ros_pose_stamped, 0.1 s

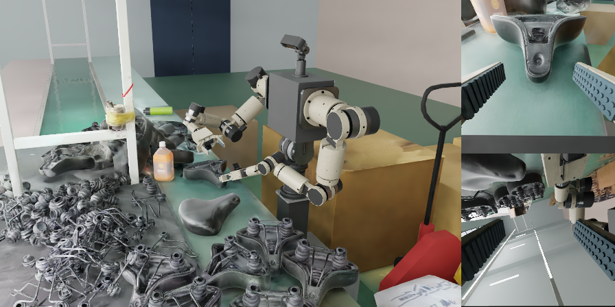R 379 -65 235, -17 97 -16, -95 -12 29, 76. L 317 -94 75, 22 -87 -45, -97 -25 0, 76. Camera 948 1674 884, -32 -88 -34, -94 34 0
right_pose: {position: {x: 0.3788, y: -0.0651, z: 0.2355}, orientation: {x: -0.503, y: 0.570, z: 0.553, w: 0.341}}
right_gripper: {position: 0.0756}
left_pose: {position: {x: 0.3166, y: -0.0941, z: 0.0753}, orientation: {x: 0.672, y: -0.523, z: 0.413, w: 0.322}}
left_gripper: {position: 0.0756}

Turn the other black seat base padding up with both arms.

right_pose: {position: {x: 0.3788, y: -0.0651, z: 0.2356}, orientation: {x: -0.504, y: 0.570, z: 0.552, w: 0.341}}
right_gripper: {position: 0.0755}
left_pose: {position: {x: 0.3190, y: -0.1023, z: 0.0710}, orientation: {x: 0.671, y: -0.524, z: 0.414, w: 0.321}}
left_gripper: {position: 0.0751}
